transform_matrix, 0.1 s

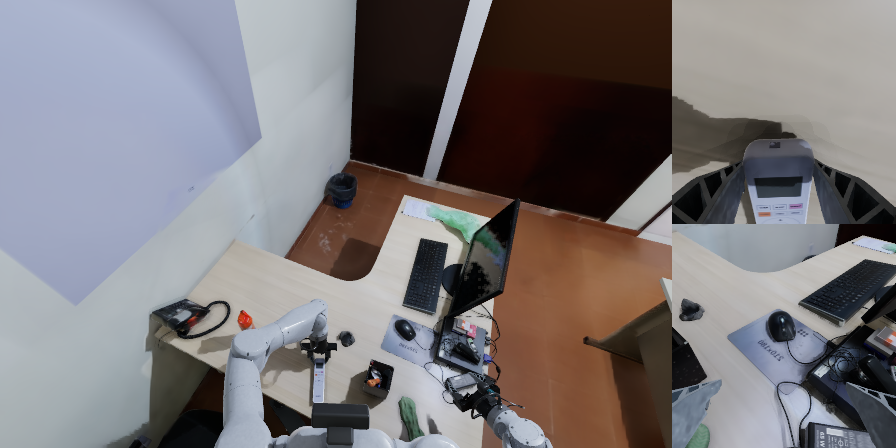R 254 -400 218, 77 30 -56, 37 -93 1, 82. L 354 82 22, -40 -1 -92, 1 -100 1, 40. Camera -58 8 1298, 68 2 -73, 3 -100 0
right matrix: 0.515 0.368 0.774 0.254 0.211 -0.930 0.302 -0.400 0.831 0.007 -0.557 0.218; gripper: 0.082
left matrix: 0.918 0.009 -0.396 0.354 0.006 -1.000 -0.009 0.082 -0.396 0.006 -0.918 0.022; gripper: 0.040

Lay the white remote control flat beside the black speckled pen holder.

left matrix: 0.917 0.011 -0.398 0.353 0.005 -1.000 -0.015 0.079 -0.398 0.012 -0.917 0.022; gripper: 0.000
